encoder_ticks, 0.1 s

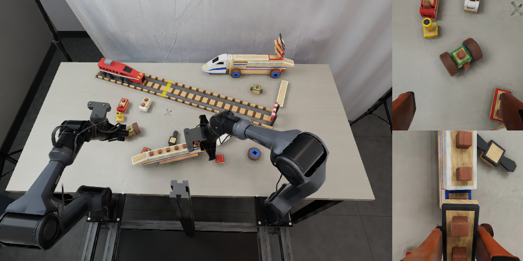R joints 38 92 -52 12 37 -69, 222 -40 99, 17 29 -94, 94 23 24, 31. L joints -5 56 -36 -3 46 5, 230 276 165, 50 -6 -86, -11 -99 0, 82. Camera -192 -49 903, 50 3 -86, 3 -100 -2
2476,3096,1455,2188,2468,1261,31,1986,2685,1638,2011,2568,2102,82

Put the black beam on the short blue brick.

2478,3099,1461,2190,2461,1261,18,1986,2685,1638,2011,2568,2102,84
